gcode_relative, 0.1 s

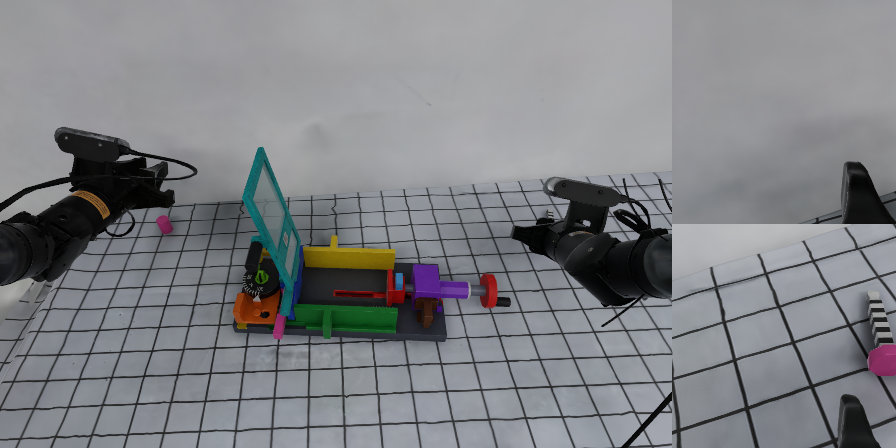R 471 -295 71, 78 -22 -59, -30 -95 -5, 31. L 528 333 185, 95 -18 -27, -22 -97 -14, 28. Camera 24 39 577, 69 2 -72, -1 -100 -4

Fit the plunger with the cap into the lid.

T1 G91 G1 X-0.7 Y-4.7 Z-1.1 A-0.3 B0.4 C-0.2 S31.5
T2 G91 G1 X-0.9 Y7.4 Z-12.3 A-0.6 B-0.3 C-0.6 S29.3
